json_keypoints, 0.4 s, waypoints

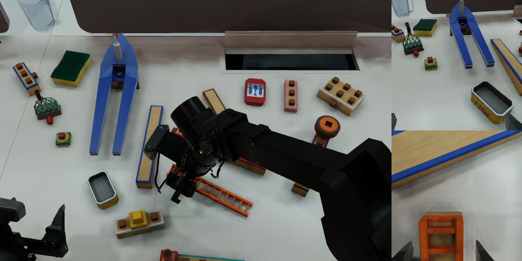R 362 30 25, 15 33 -93, 92 -40 1, 52. L 240 278 122, 95 -11 -28, -11 -99 0, 89. Camera -3 -8 719, 57 2 -82, 3 -100 0
{"right": {"points": [343.7, -8.9, 136.8, 329.1, 44.8, 24.6, 394.8, 15.8, 25.1]}, "left": {"points": [125.7, 290.7, 155.9, 234.1, 223.9, 122.4, 246.2, 331.8, 122.0]}}

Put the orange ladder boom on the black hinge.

{"right": {"points": [343.1, -8.5, 134.5, 346.5, 36.2, 22.0, 375.9, 23.2, 22.4]}, "left": {"points": [125.7, 290.7, 156.0, 234.1, 223.8, 122.5, 246.2, 331.7, 122.2]}}
